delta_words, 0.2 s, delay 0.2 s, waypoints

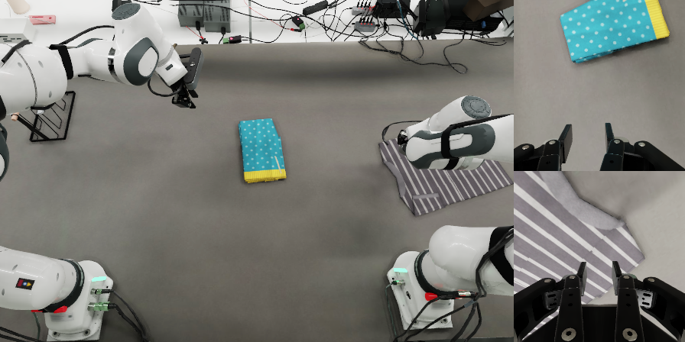R 532 958 489, 2 98 17, -86 -7 51, 32. L -205 838 609, 25 97 0, -14 4 -99, 40. Camera 1043, 1 92 39, 100 -1 0

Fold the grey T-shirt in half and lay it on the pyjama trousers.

R left 26 down 7 away 8 tipaway 3 ccw 13 tipright 3 close 1 L tipaway 0 close 1
